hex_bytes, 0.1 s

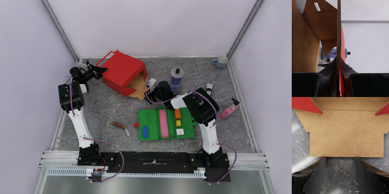R -21 949 560, -72 43 55, 60 0 80, 55. L -293 848 701, 75 0 66, 0 -100 0, 2. Camera 970, -3 87 50, 100 4 0

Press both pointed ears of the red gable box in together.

7FF7FE7FB8008008005C4800800800800800800FFF
